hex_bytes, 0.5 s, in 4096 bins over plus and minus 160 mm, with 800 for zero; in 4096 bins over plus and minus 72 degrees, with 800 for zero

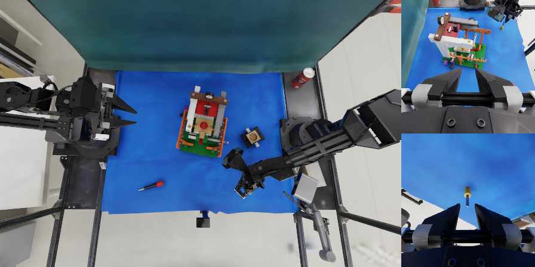R 219 717 -51, 19 97 -18, 70 -1 71, 27. L -193 492 154, 82 57 1, 0 2 -100, 26. Camera 801, 2 98 21, 100 -2 0

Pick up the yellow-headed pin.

8058018078038037FF9917F88037FE7FF8037FD99F
